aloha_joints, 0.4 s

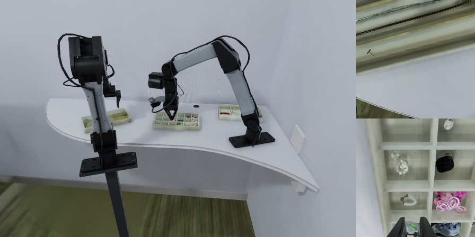R joints 58 117 91 -65 0 -14, 206 14 57, 0 -1 -100, 95 -31 0, 12. L joints 0 86 68 -68 0 0, 268 312 120, 7 0 -100, 2 -100 0, 97. Camera -669 202 561, 84 -21 -50, -24 -97 0
[0.008, 1.494, 1.180, -1.185, 0.002, -0.005, 0.99, 1.005, 2.036, 1.589, -1.131, 0.004, -0.247, 0.12]

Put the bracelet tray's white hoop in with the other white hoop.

[0.008, 1.494, 1.180, -1.185, 0.002, -0.005, 1.00, 1.008, 2.063, 1.517, -1.030, 0.004, -0.235, 0.07]
